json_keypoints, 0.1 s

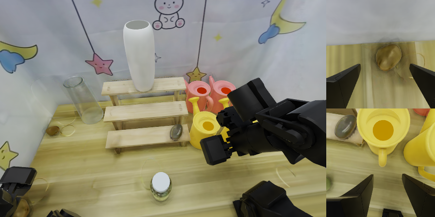R 157 -185 133, 35 6 -93, 17 -99 0, 45. L 69 406 62, 4 44 -90, 100 -7 1, 81. Camera -12 13 532, 63 -7 -77, -12 -99 -1
{"right": {"points": [114.5, -192.2, 245.2, 151.2, -153.5, 132.9, 162.2, -217.3, 133.2]}, "left": {"points": [64.6, 353.7, 170.1, 119.3, 402.7, 62.8, 18.9, 409.3, 61.7]}}

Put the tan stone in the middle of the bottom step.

{"right": {"points": [114.4, -192.2, 245.0, 151.1, -152.6, 132.8, 162.3, -218.2, 133.1]}, "left": {"points": [62.2, 355.3, 164.3, 118.2, 403.9, 57.0, 16.5, 411.0, 55.6]}}
